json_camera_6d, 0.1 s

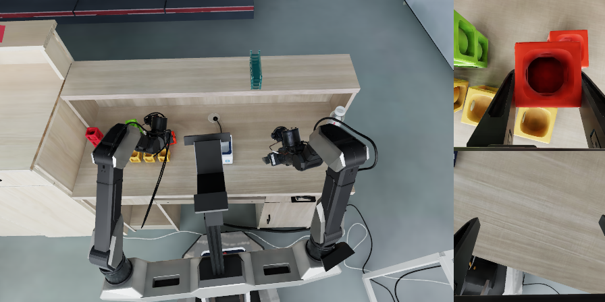R 196 15 1102, -21 -4 98, 95 -26 19, 106. L -285 -59 1213, -14 -16 98, 97 -22 10, 44. Camera 1108, -2 -50 -87
{"right": {"position": [0.196, 0.015, 1.102], "rotation": [-0.242, -0.966, -0.093, 0.947, -0.256, 0.194], "gripper": 0.106}, "left": {"position": [-0.285, -0.059, 1.213], "rotation": [-0.200, -0.962, -0.188, 0.970, -0.221, 0.100], "gripper": 0.044}}

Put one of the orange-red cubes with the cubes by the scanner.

{"right": {"position": [0.196, 0.015, 1.102], "rotation": [-0.242, -0.966, -0.093, 0.947, -0.256, 0.194], "gripper": 0.106}, "left": {"position": [-0.306, -0.032, 1.196], "rotation": [-0.175, -0.966, -0.188, 0.978, -0.193, 0.081], "gripper": 0.030}}
